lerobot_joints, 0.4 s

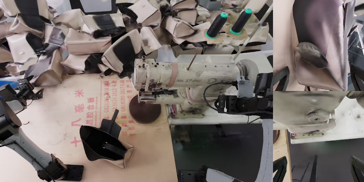R joints -12 77 97 -83 -5 -11, 276 -384 297, 45 0 -89, 0 -100 0, 98. L joints 42 124 68 25 41 -86, 463 609 54, 91 -5 -40, 40 29 87, 97. Camera -1 -2 867, 48 0 -87, 5 -100 3
{"right_j1.pos": -12.5, "right_j2.pos": 77.4, "right_j3.pos": 97.1, "right_j4.pos": -83.4, "right_j5.pos": -5.4, "right_j6.pos": -11.0, "right_grip.pos": 100, "left_j1.pos": 42.0, "left_j2.pos": 124.5, "left_j3.pos": 67.7, "left_j4.pos": 24.8, "left_j5.pos": 40.6, "left_j6.pos": -85.9, "left_grip.pos": 99}

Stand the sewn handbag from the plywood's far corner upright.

{"right_j1.pos": -12.5, "right_j2.pos": 77.4, "right_j3.pos": 97.1, "right_j4.pos": -83.4, "right_j5.pos": -5.4, "right_j6.pos": -11.0, "right_grip.pos": 100, "left_j1.pos": 40.4, "left_j2.pos": 127.3, "left_j3.pos": 71.3, "left_j4.pos": 24.2, "left_j5.pos": 37.8, "left_j6.pos": -88.0, "left_grip.pos": 100}
